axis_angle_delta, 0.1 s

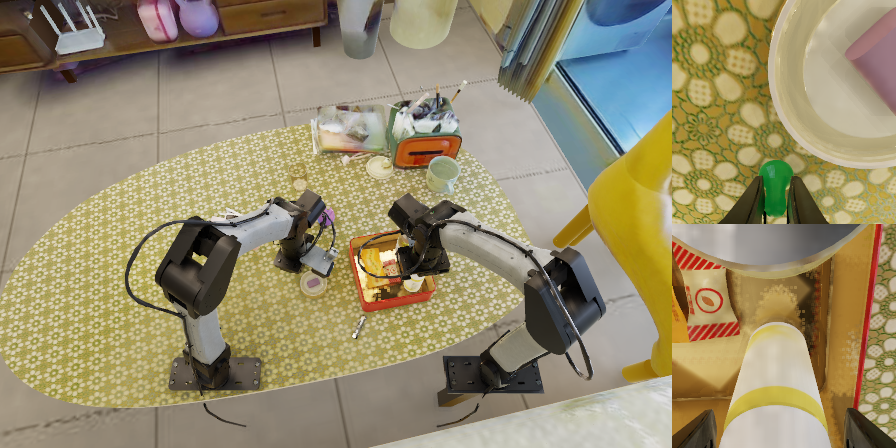R 214 -151 84, 1 -1 -100, 17 -98 1, 59. L 264 139 21, 0 0 -100, -94 35 0, 13. Camera -154 30 977, 49 1 -87, 0 -100 -1

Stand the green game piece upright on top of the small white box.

right position: -0.1 -0.1 2.7; rotation: -0.52 0.85 0.02 0.2; gripper: 5.9
left position: 0.0 0.3 2.6; rotation: 0.15 0.23 0.96 0.8; gripper: 1.0
